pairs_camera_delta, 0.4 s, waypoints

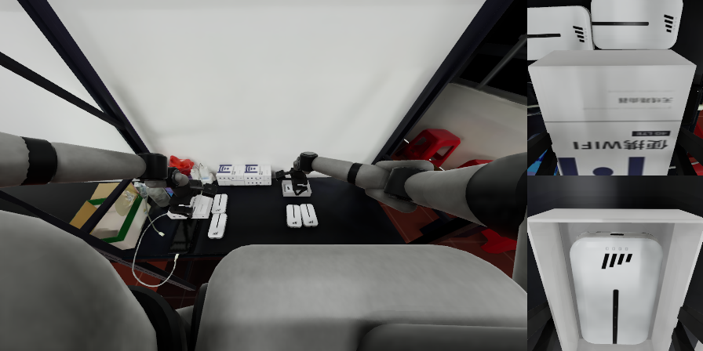R 167 61 755, 1 70 71, 0 -71 70, 81. L -269 114 564, 0 69 72, 1 72 -69, 86. Base. Camera 609, 0 -70 -72

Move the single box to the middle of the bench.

R: position x=+0 y=-28 z=-24 rotation rx=+0.5 ry=-0.1 rz=+0.1 grip=-2 | L: position x=+0 y=+0 z=+0 rotation rx=+0.1 ry=+0.1 rz=+0.0 grip=-6 | base forward=+0 left=+0 turn_left=+0.0
